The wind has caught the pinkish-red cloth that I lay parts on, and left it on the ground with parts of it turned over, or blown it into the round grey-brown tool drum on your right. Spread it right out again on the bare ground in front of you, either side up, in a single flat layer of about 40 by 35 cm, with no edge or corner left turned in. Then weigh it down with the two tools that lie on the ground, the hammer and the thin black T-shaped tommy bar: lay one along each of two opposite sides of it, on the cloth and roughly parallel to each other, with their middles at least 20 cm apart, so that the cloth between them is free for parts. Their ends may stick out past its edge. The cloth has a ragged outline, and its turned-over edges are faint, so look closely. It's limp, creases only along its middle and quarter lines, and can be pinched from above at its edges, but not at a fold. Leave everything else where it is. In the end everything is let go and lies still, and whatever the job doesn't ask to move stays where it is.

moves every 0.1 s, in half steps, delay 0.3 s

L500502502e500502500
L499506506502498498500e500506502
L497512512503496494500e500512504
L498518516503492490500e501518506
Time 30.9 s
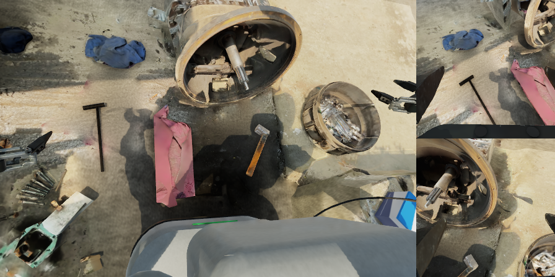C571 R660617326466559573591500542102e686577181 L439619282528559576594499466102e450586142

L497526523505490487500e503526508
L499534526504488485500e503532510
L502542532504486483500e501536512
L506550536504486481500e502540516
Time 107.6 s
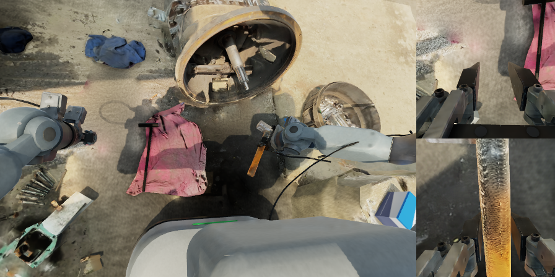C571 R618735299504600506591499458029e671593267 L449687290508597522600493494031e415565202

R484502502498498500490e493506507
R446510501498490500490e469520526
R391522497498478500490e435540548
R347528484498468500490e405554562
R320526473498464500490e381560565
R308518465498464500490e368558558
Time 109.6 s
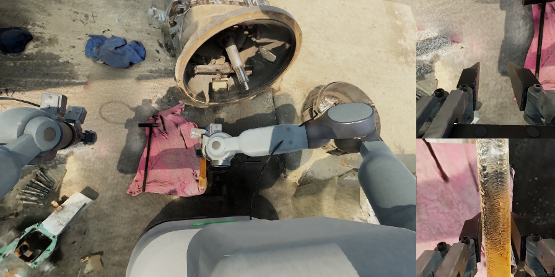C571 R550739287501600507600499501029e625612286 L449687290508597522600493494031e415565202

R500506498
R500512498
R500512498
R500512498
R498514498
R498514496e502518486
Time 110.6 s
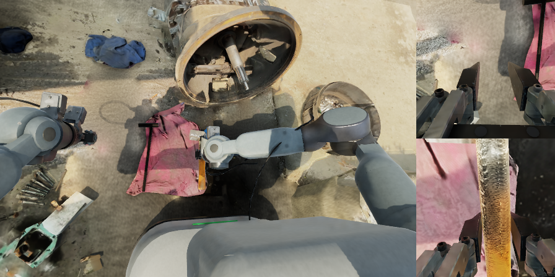C571 R549743286501600508600499502029e624615284 L449687290508597522600493494031e415565202

R498514500
R498514498
R500514498e502516486
R500514500e504518485
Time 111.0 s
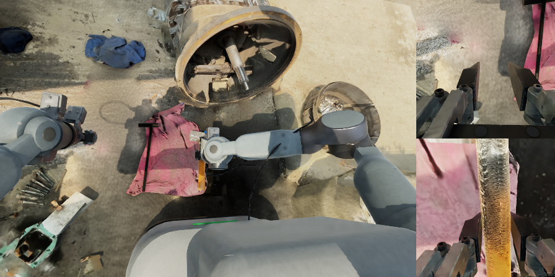C571 R549745285501600508600499501029e624618283 L449687290508597522600493494031e415565202

R502512500
R502512504
R498512502
R498512500
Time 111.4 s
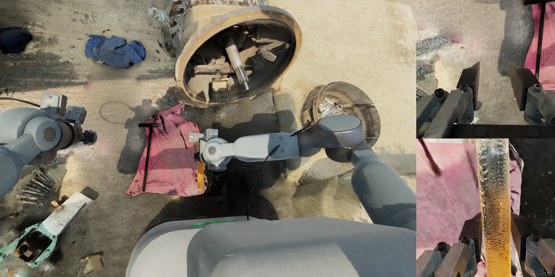C571 R549748285501600507600499501029e624620281 L449687290508597522600493494031e415565202

R498512500
R500514500e502516486
R502516500e504518483
R500500500500500500490
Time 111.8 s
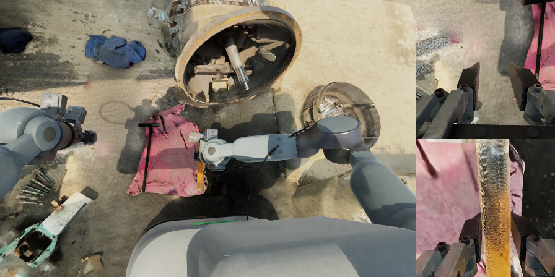C571 R549750285501600508600499501029e623621280 L449687290508597522600493494031e415565202

R500500500
hold
hold
hold
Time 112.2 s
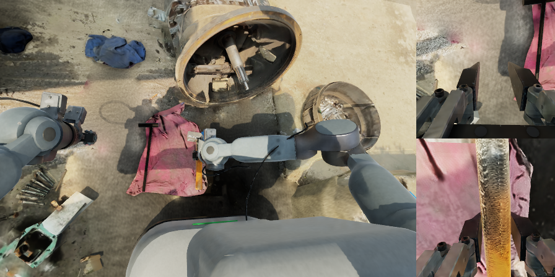C571 R547750286500600508600500502029e623623278 L449687290508597522600493494031e415565202

hold
R502502500500500500527
R502502500500500500527
R502502500500500500524
R504502500500500500507
hold
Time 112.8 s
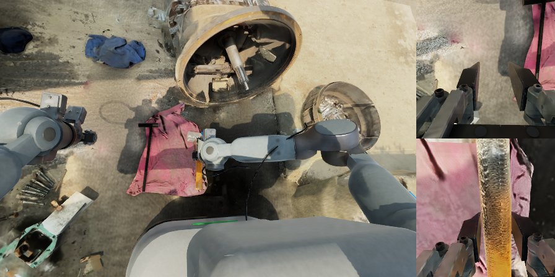C571 R547750286500600508600500502039e623623278 L449687290508597522600493494031e415565202

hold
hold
R502454498
R502408496
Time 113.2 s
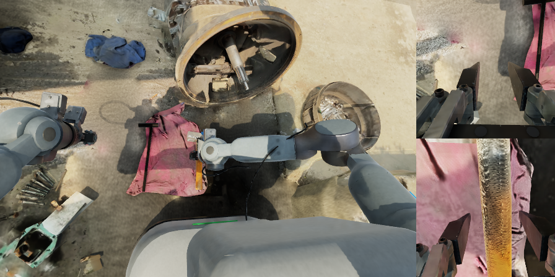C571 R547750286500600508600500502054e623622279 L449687290508597522600493494031e415565202

R500384500
R504382500
R533394506
R550402510
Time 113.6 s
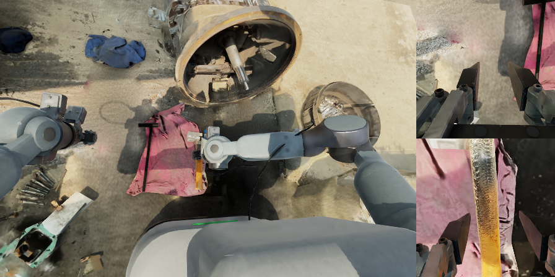C571 R549739286502600508600498501054e628618281 L449687290508597522600493494031e415565202

R566410512
R564412512
R566412512
R566412514
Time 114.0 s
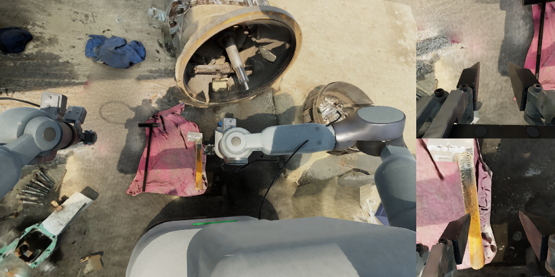C571 R561717288501600508600499501054e644605283 L449687290508597522600493494031e415565202

R568412514
R568414516
R535446510
R504480503e510480499
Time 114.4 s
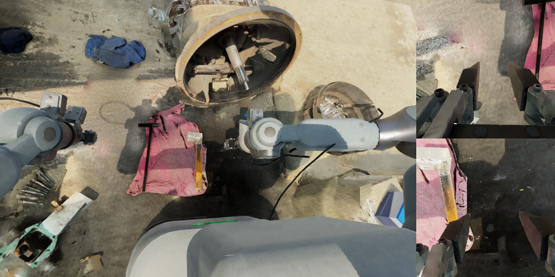C571 R574702290501600508600499502054e658594280 L449687290508597522600493494031e415565202

R494496497
hold
R496498500
R496498498
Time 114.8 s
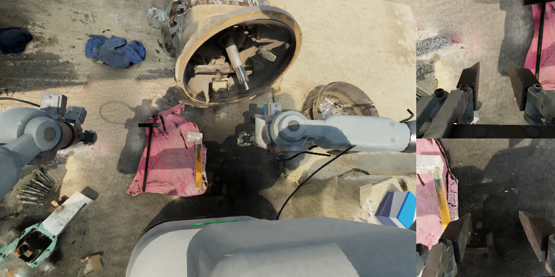C571 R581694292500600508600499502054e666586276 L449687290508597522600493494031e415565202

hold
hold
hold
hold
hold
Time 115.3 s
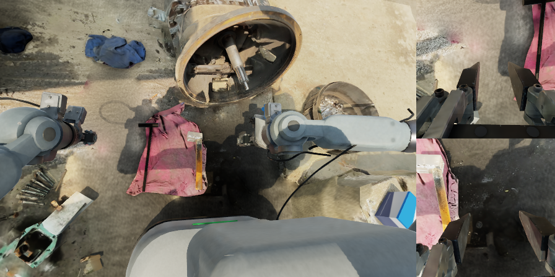C571 R581694292500600508600500502054e666585276 L449687290508597522600493494031e415565202

hold
hold
hold
hold
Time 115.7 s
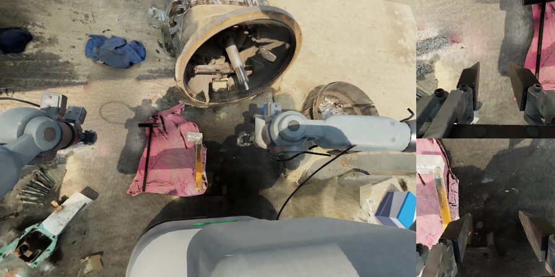C571 R581694292500600508600500502054e666585276 L449687290508597522600493494031e415565202

hold
hold
hold
hold
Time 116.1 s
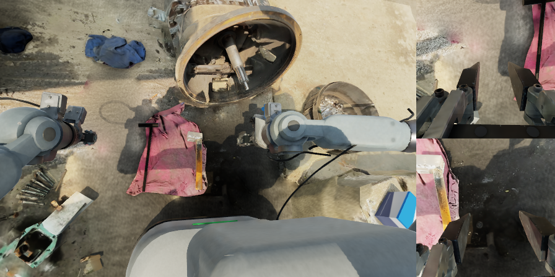C571 R581694292500600508600500502054e666585276 L449687290508597522600493494031e415565202

hold
hold
hold
hold
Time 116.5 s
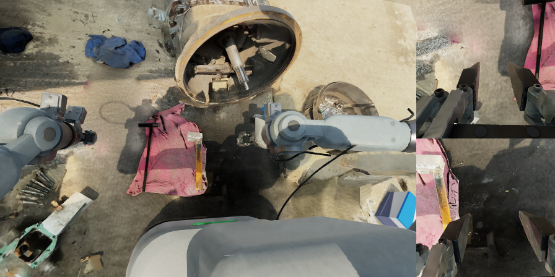C571 R581694292500600508600500502054e666585276 L449687290508597522600493494031e415565202

done
